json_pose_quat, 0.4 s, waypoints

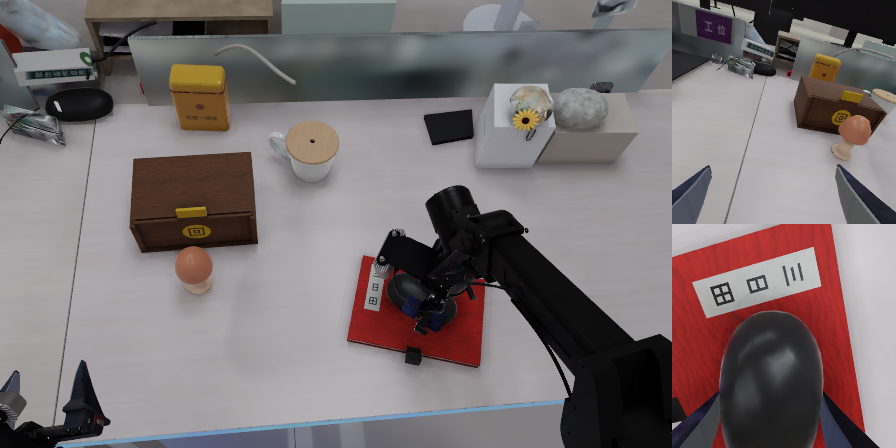R 365 -201 42, 10 15 -98, 85 -53 0, 66. L 243 310 129, 99 0 -14, 3 -97 24, 88. Camera 30 15 865, 49 -9 -86, -7 -100 7
{"right": {"position": [0.365, -0.201, 0.042], "rotation": [0.041, -0.871, -0.483, -0.079], "gripper": 0.066}, "left": {"position": [0.243, 0.310, 0.129], "rotation": [0.082, 0.748, 0.091, 0.652], "gripper": 0.088}}

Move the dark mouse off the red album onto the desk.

{"right": {"position": [0.364, -0.201, 0.045], "rotation": [0.041, -0.871, -0.483, -0.078], "gripper": 0.025}}
